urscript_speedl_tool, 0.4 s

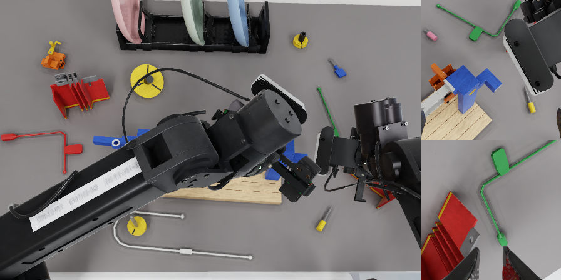R 317 662 291, 22 86 46, 13 -49 86, 16. L 132 530 234, 57 72 39, 67 -13 -73, 85. Camera 853, 4 91 42, 100 -4 0

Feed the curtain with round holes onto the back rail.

speedl(in_tool([-0.039, -0.018, 0.007, -0.08, -0.06, 0.48]), a=5) # right
rq_move(198) # right
speedl(in_tool([0.000, 0.000, 0.000, 0.00, 0.00, 0.00]), a=5) # left
rq_move(0) # left
